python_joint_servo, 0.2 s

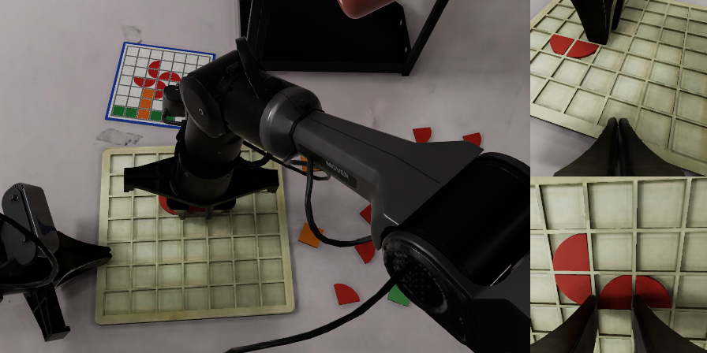R joints 42 126 -90 7 55 36, 312 3 20, 0 9 -100, 5 -99 -9, 23. L joints -5 119 -22 64 -59 -6, 251 111 15, 30 -78 -55, -93 -36 2, 0. Camera 5 -1 702, 45 -10 -89, -3 -99 10
right.servo_j([0.731, 2.191, -1.565, 0.118, 0.954, 0.628])
right.gripper.move(0.023)
left.servo_j([-0.093, 2.081, -0.384, 1.119, -1.024, -0.112])
left.gripper.move(0.000)

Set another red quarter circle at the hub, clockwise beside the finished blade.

right.servo_j([0.720, 2.191, -1.544, 0.097, 0.959, 0.628])
right.gripper.move(0.015)
left.servo_j([-0.093, 2.106, -0.375, 1.115, -0.930, -0.116])
